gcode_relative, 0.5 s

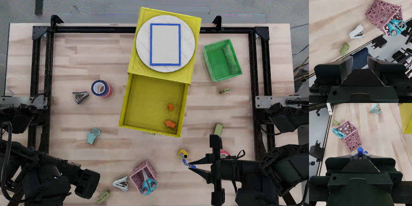R -155 -124 158, -7 81 -59, 98 -5 -19, 9. L -198 194 156, -50 -44 -75, -9 -83 55, 30. Camera 1 3 699, 8 -2 -100, 0 -100 2

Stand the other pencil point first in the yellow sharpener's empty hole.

T1 G91 G1 X0.4 Y-7.2 Z-4.3 A-1.7 B-8.1 C2.8 S0.0
T2 G91 G1 X0.0 Y0.0 Z0.0 A0.0 B0.0 C0.0 S30.4
